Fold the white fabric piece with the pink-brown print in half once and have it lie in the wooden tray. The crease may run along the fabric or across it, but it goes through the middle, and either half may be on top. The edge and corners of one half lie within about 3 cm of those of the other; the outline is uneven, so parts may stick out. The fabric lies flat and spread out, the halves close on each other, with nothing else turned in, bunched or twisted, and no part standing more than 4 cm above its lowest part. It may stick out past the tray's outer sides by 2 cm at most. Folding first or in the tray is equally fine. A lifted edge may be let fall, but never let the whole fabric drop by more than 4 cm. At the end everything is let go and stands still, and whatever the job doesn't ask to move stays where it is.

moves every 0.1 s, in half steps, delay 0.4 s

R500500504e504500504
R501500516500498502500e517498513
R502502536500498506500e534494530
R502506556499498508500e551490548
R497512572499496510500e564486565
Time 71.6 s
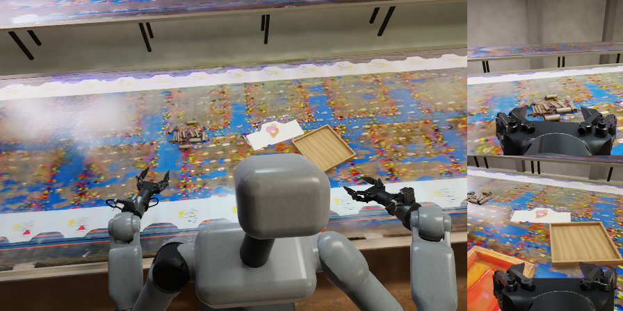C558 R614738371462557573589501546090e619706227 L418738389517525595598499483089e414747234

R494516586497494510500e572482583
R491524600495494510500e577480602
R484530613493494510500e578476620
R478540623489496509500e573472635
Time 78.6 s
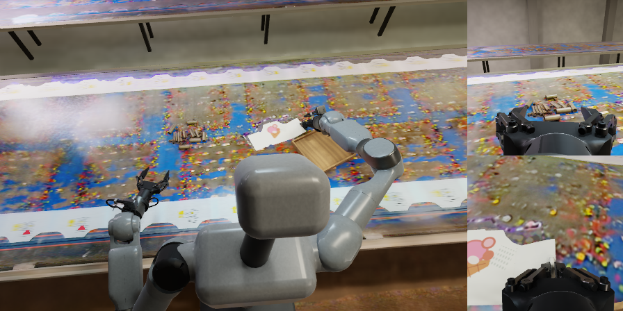C558 R588784484477577560594501535009e619682357 L418738389517525595598499483089e414747234

R506472494
R509472493502506502493e507476488
R511474489502510504493e509474485
R515474485500510502493
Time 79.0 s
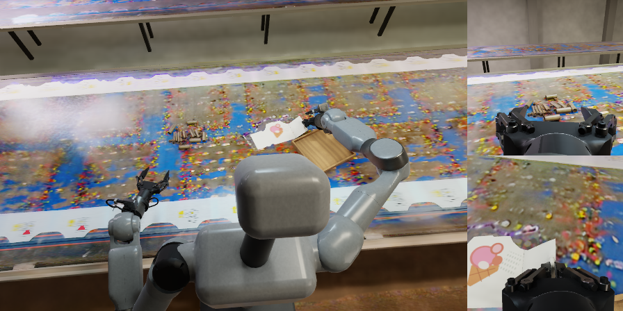C558 R590778483479577560595502531009e622679354 L418738389517525595598499483089e414747234

R515474487500510502493
R513474487500510502493
R513476485500510504493
R511474485500510504493
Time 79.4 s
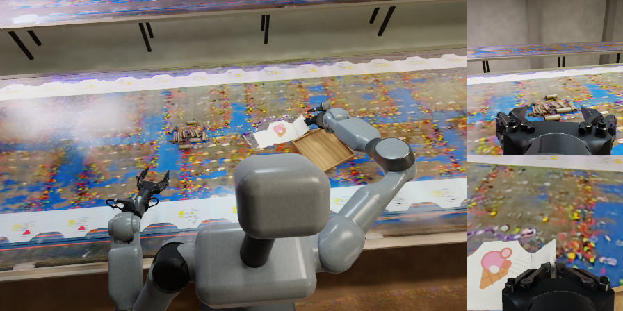C558 R591773481481577561597503526009e624675352 L418738389517525595598499483089e414747234

R517480485500510504493e509480483
R517484483500510504493e509480485
R525488482500512500493
R521488483500512502493
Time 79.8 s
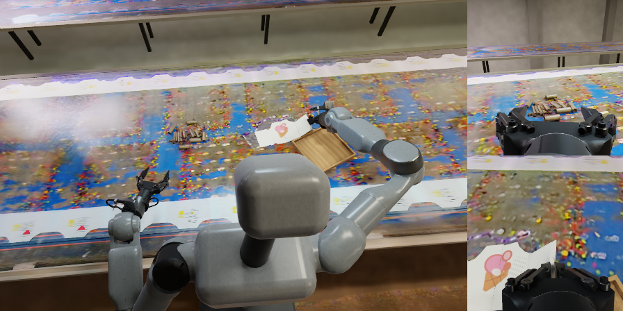C558 R595769478485577562598505518009e627673348 L418738389517525595598499483089e414747234

R521490481500512504493
R523490484500512504493
R521494483500512504493
R521496483502512504493
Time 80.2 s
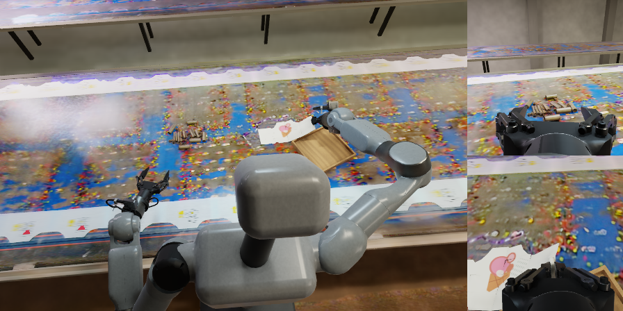C558 R598766475488577563599506511009e629671344 L418738389517525595598499483089e414747234

R523498482502512504493e511490481
R523498480500512504493e509490483
R525498482500510502493
R523498484500510502493
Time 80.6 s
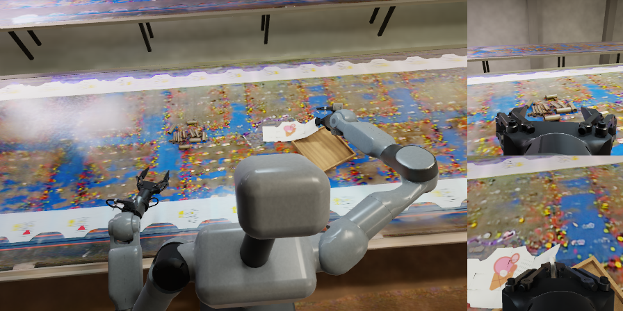C558 R603765471492577563600508503009e632671341 L418738389517525595598499483089e414747234

R523500484500510502493
R519498483502510502493
R521500479502510502493
R522502477500510504493
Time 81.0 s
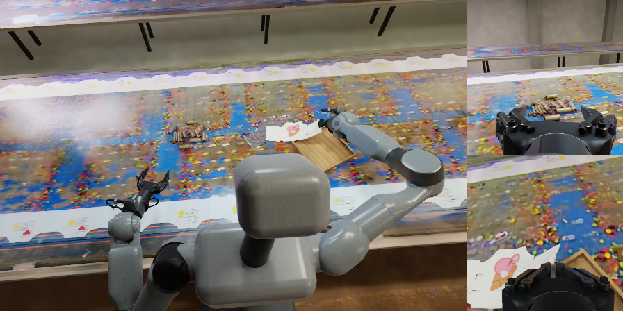C558 R608765467496576564599510495009e634670337 L418738389517525595598499483089e414747234

R522500477500512504493
R522498477500512504493
R520500477500512504493
R521500481502510502493
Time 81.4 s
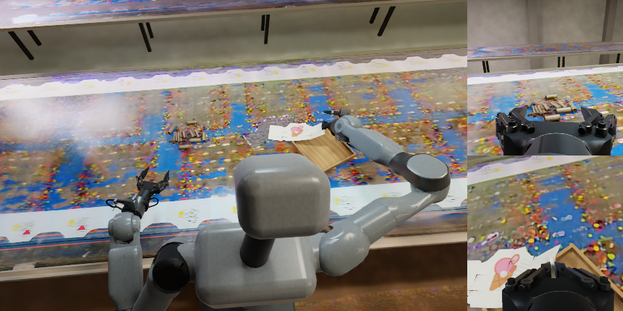C558 R612765464499576565599511488009e637671333 L418738389517525595598499483089e414747234

R517504481502508502493
R519506479500510502493
R522506477500510502492
R520506477502510504493
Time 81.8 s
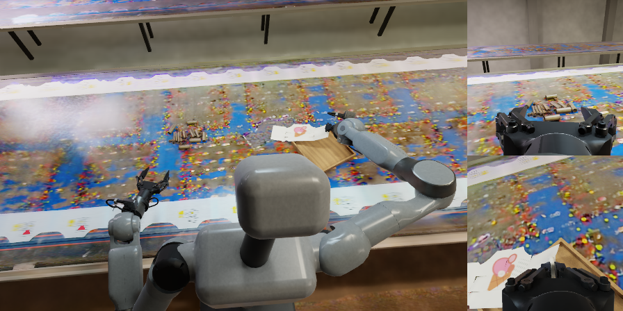C558 R616764459503576565597513480009e640672329 L418738389517525595598499483089e414747234

R522506475502510504493
R522508475500510502493
R522506477500510502493
R513504483500506502493
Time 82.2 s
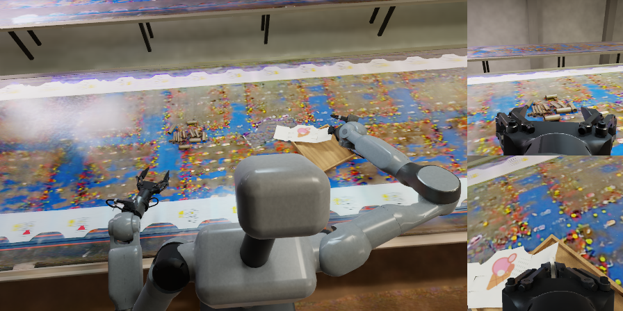C558 R620765456506576565596514475009e641674325 L418738389517525595598499483089e414747234

R513506483500506502493
R515508481502508502493
R520512477502510504493
R520512475500508502492
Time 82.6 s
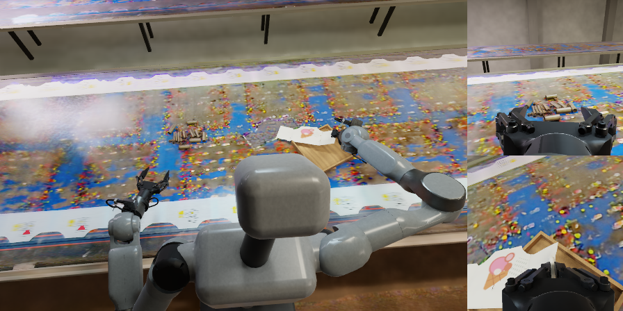C558 R624766451509576565593516468009e644677320 L418738389517525595598499483089e414747234

R520510475500508502493
R518510477502508502493
R520510475502510502493
R513508481500508502492
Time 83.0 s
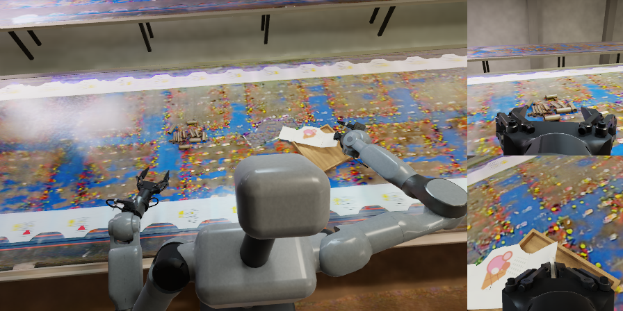C558 R627768447511576564591518463009e646679316 L418738389517525595598499483089e414747234

R511508481500506502493
R513510479502508502493
R516512475502508502493
R514512473500508502493
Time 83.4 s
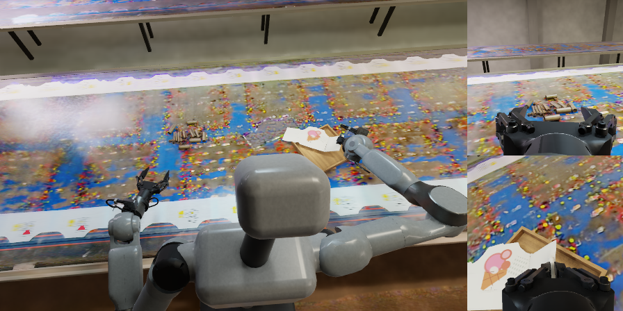C558 R631770442514575564589519458009e647682312 L418738389517525595598499483089e414747234

R516512473500510502493
R514512475502508502493
R514512475502508502493
R511510479500508502492
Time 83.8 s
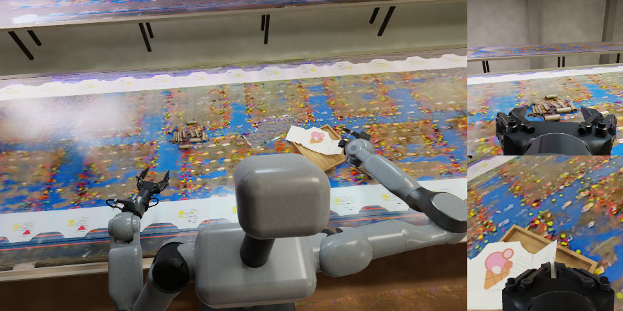C558 R633772438517575564586520454009e648685308 L418738389517525595598499483089e414747234

R509508479500508502492
R510508477502508502493
R510508473502508502493
R510508471502510502493
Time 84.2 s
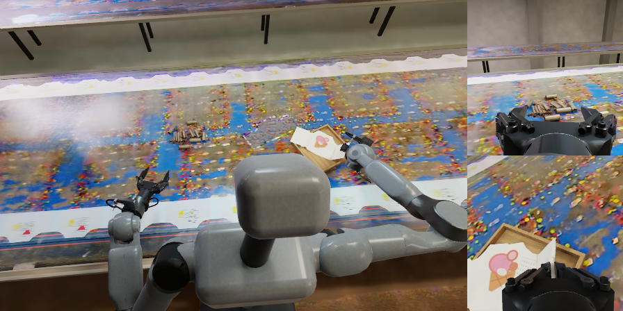C558 R636774433519575563583521449009e649688303 L418738389517525595598499483089e414747234

R510508473502510502493
R508508474502508502493
R510508475502508502493
R507506478502508502492
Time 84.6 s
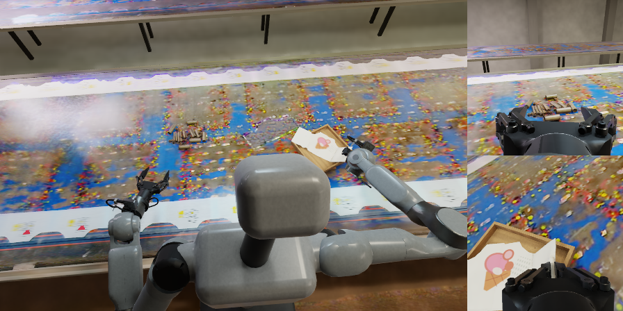C558 R638775428522575562580522444009e650691299 L418738389517525595598499483089e414747234

R506504476502508502493
R504504474502508502492
R504504470502510502493
R506504468500512502493
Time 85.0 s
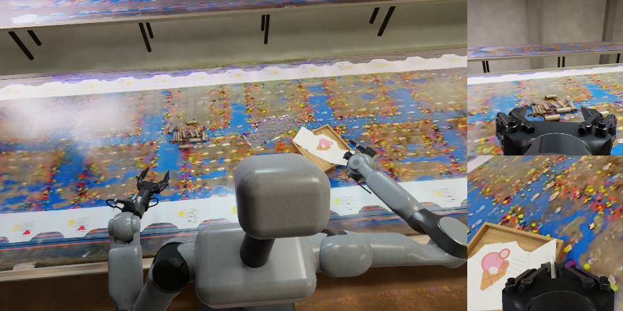C558 R640777423525575562576524440009e650695294 L418738389517525595598499483089e414747234

R504504468502510502493
R504504470502510502493
R504506468502510502493
R502502478502506502493
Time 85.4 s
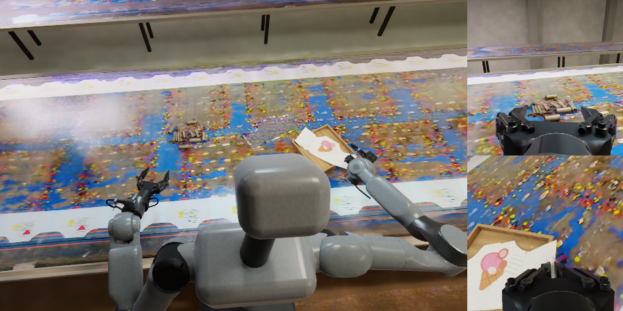C558 R641777418528574561572525436009e650699290 L418738389517525595598499483089e414747234

R500496478500508502492
R500486478500510502493
R496482478502510502492
R496482478504510502492
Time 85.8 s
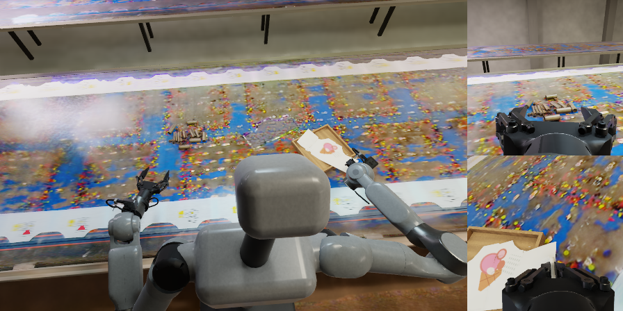C558 R642778412531574560568527431009e649702285 L418738389517525595598499483089e414747234

R496482476504510502492
R498482476502510502493
R497484480502508500493
R495480488502506500493
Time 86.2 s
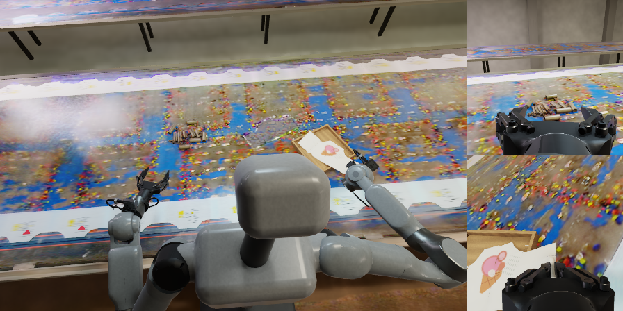C558 R641776407534574558563528427009e648704282 L418738389517525595598499483089e414747234

R493476489502506502492
R491470491502508502493
R490472493502508502492
R492484499
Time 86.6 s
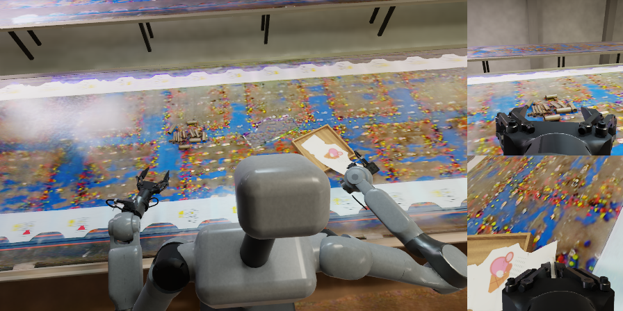C558 R641773402537574556558529424009e648706279 L418738389517525595598499483089e414747234

R496492502
hold
hold
hold
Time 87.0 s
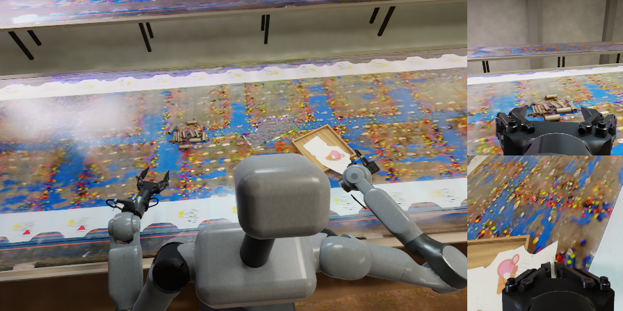C558 R640768400539574555554530421009e647707279 L418738389517525595598499483089e414747234

hold
R496490506
R493480512
R491474517
R491474519
R489476519
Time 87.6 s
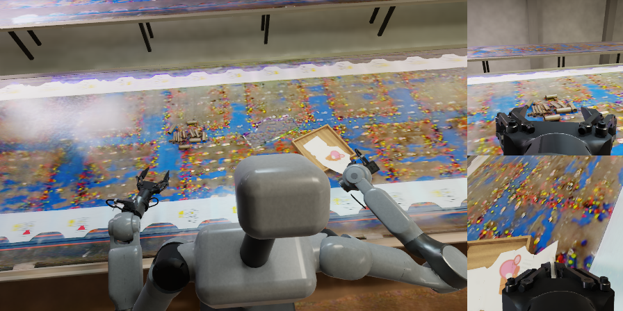C558 R639768400539574555554530421009e647707279 L418738389517525595598499483089e414747234

R489476519
R489476519
R493484514
R493486516
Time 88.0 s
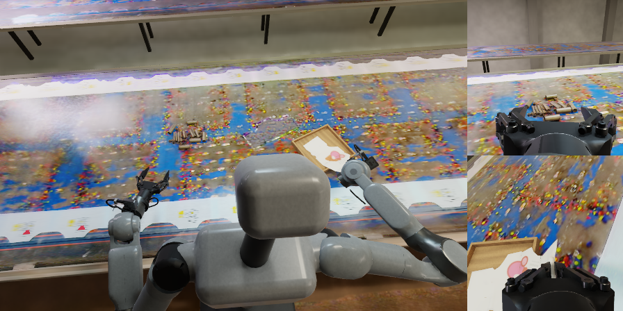C558 R637763403539574555553530421009e648704283 L418738389517525595598499483089e414747234

R491486517500500498492
R487482521
R485484521
R491488515
